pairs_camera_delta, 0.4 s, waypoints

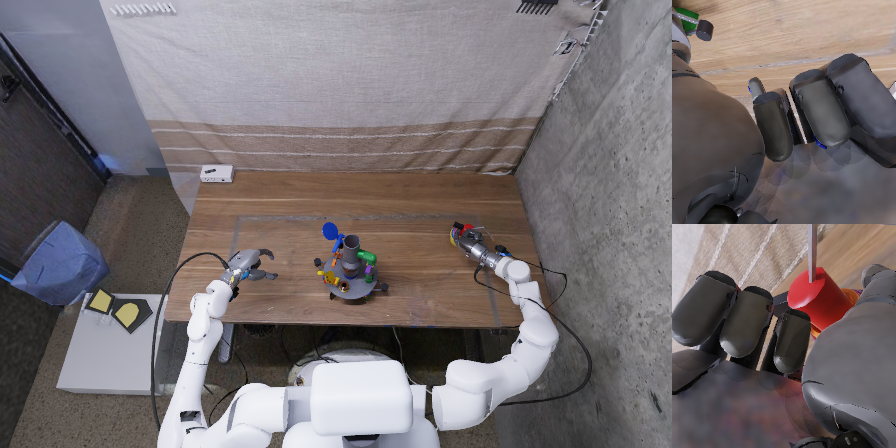R 527 29 1512, 26 -72 64, 97 21 -16, 62, tips -57 -129 234, -57 -201 235, -22 -142 136, 2 -144 130, 17 -149 127. L -220 151 1323, 46 41 79, -27 -78 57, 57, tips -79 136 216, -78 204 217, -40 150 120, -16 154 117, 1 158 112. Camera 1402, -2 -54 -84

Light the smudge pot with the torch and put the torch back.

R: position x=-55 y=+9 z=-20 rotation rx=-1.7 ry=+2.4 rz=+8.8 grip=+3 thumb thumb_x=+0 thumb_y=+0 thumb_z=+0 index index_x=+0 index_y=+0 index_z=+0 ring ring_x=+0 ring_y=+0 ring_z=+0 | L: position x=+0 y=+0 z=+0 rotation rx=+0.0 ry=+0.1 rz=+0.0 grip=+3 thumb thumb_x=+0 thumb_y=+1 thumb_z=+0 index index_x=+0 index_y=+0 index_z=+0 little little_x=+0 little_y=+0 little_z=+0
